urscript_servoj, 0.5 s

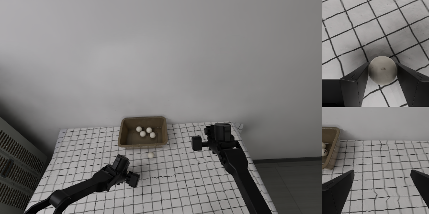R joints 1 70 62 -33 -1 0, 361 -295 238, 75 2 -66, 1 -100 -1, 84. L joints -33 91 41 -12 -7 -10, 294 134 29, 45 -15 -88, -36 -93 -2, 37. Camera -43 -55 882, 70 -2 -71, -5 -100 -2
servoj([0.0110, 1.2205, 1.0796, -0.5809, -0.0102, 0.0030]) # right
rq_move(5) # right
servoj([-0.5684, 1.5810, 0.7072, -0.2141, -0.1153, -0.1676]) # left
rq_move(145) # left

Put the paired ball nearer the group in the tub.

rq_move(0) # right
servoj([-0.5279, 1.6430, 1.2074, -0.6600, -0.0659, -0.2463]) # left
rq_move(152) # left
